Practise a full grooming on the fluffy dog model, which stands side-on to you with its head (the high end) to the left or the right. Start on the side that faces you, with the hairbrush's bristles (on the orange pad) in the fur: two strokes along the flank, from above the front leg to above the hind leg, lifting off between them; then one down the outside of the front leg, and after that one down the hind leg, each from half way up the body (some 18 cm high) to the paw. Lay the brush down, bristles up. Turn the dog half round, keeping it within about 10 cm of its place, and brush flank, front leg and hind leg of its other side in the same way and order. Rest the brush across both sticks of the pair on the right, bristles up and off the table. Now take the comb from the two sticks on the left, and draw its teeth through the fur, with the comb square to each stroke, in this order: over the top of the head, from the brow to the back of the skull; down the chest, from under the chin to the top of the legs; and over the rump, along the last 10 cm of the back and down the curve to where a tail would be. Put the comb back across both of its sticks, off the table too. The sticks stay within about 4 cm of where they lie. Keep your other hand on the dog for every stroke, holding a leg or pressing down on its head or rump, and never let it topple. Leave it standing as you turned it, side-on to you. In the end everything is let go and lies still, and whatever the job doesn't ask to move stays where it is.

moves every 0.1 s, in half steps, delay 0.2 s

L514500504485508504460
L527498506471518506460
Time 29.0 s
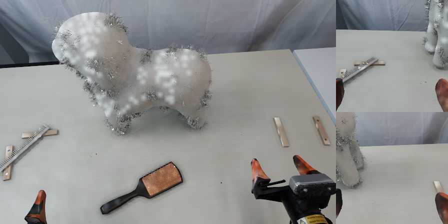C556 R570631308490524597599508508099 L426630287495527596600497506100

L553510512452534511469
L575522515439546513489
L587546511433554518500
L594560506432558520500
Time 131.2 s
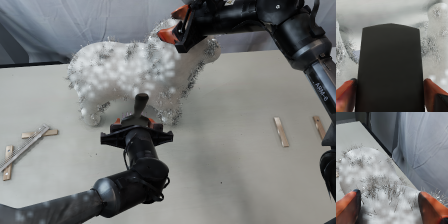C556 R504581364424547545546490588059 L480630333478552583403482486068

R497532492491494493500 L407440472485510504490
R497532492491494493500 L429454475490510503490
R497532492491494493500 L460476486494508501490
R497532492491494493500 L481490491496506501490
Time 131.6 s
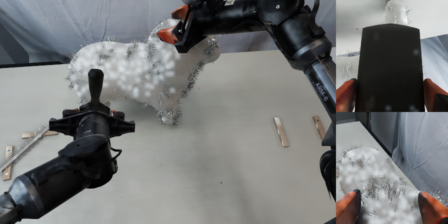C556 R504581364424547545546490588059 L460616329477561576403478489068

R497532492491496493500 L495500495
R497532492491496493500
R497532492491494493500
R497532492491494493500
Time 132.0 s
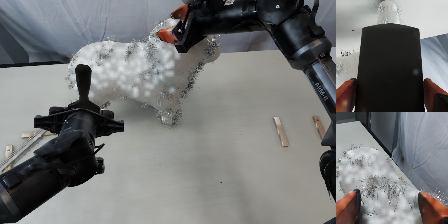C556 R504581364424547545546490588059 L457614328479562575403477492068

R497532492491494493500
R497532492491494493500
R497532492491494493500
R497532492491494493500
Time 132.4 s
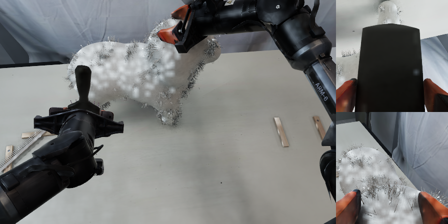C556 R504581364424547545546490588059 L457614328479562575403477493068

R497532492491494493500
R497532492491494493500
R497532492491496493500
R497532492491494493500 L491504523512498504490
R497532492491494493500 L482508544523496507490
R497532492491494493500 L481508550522512529490
R497532492491496493500 L487506547515528553490
R497532492491494493500 L496504540506532553490
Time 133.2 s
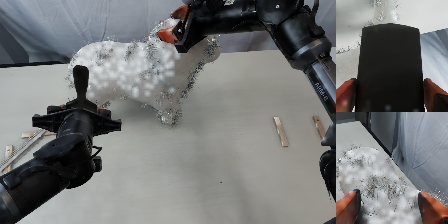C556 R504581364424547545546490588059 L455615331478557579404475491068

R497532492491494493500 L500506538502528543490
R497532492491494493500 L500498542501514520490
R497532492491494493500 L502492545503506505490
R497532492491496493500 L502488545505500495490
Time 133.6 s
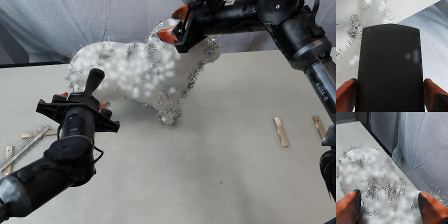C556 R504581364424547545546490588059 L454615337478548585411454504068

R497532492491496493500 L504486545505500493490
R497532492491494493500 L497518536497498495490
R497532492491494493500 L492552527486496496490
R497532492491494493500 L489576521486496500490
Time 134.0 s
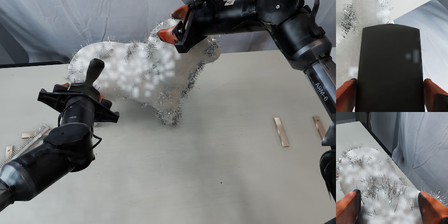C556 R504581364424547545546490588059 L453614343480547586411455504068

R497532490491494493500 L489586519488498502490
R497532490491494493500 L492582515495498505490
R496532489491494493500 L490576513501496506490
R496532489491494493500 L490574513505492507490
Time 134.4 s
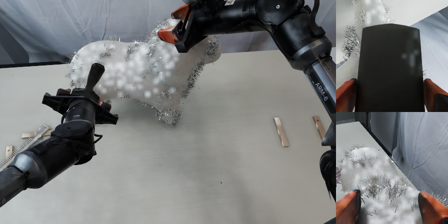C556 R504581365424547545547490588059 L451625346478553582411455505068

R497532490491494493500 L490574513507486505490
R496532489491494493500 L491576509508482511490
R496532489491494493500 L490576503510478516490
R496532489491494493500 L486572510513476520490
